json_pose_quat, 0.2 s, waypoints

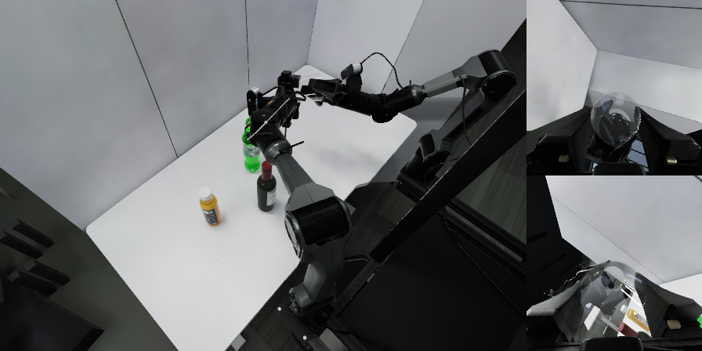R 333 -57 378, 77 58 26, 52 -34 -78, 68. L 355 -22 374, 32 -92 -25, 24 -18 95, 62. Camera -14 484 894, 38 -40 -83, -72 -69 0
{"right": {"position": [0.333, -0.057, 0.378], "rotation": [0.569, -0.600, 0.090, -0.555], "gripper": 0.068}, "left": {"position": [0.355, -0.022, 0.374], "rotation": [0.610, 0.767, 0.195, 0.050], "gripper": 0.062}}

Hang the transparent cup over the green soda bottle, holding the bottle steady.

{"right": {"gripper": 0.066}, "left": {"gripper": 0.057}}
